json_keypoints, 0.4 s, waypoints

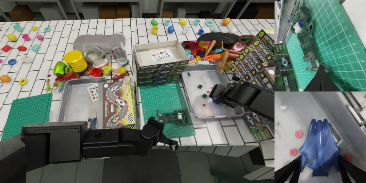R 497 -390 16, 32 -20 -92, -54 -84 -1, 66. L 365 -75 17, 55 -48 -68, -63 30 -72, 0. Base. Camera 220 23 579, 49 0 -87, 0 -100 -1
{"right": {"points": [458.1, -365.6, 127.0, 520.2, -353.6, 16.4, 474.0, -425.9, 15.9]}, "left": {"points": [298.8, -18.0, 98.7, 358.9, -72.2, 9.5, 371.5, -78.2, 23.9]}, "base": [0.0, 0.0, 0.000]}

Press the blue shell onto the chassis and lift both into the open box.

{"right": {"points": [452.8, -364.6, 149.5, 507.1, -356.8, 37.2, 471.2, -416.9, 37.5]}, "left": {"points": [298.6, -17.3, 97.7, 357.9, -71.0, 7.8, 370.6, -77.1, 22.0]}, "base": [-0.1, 0.0, 0.000]}
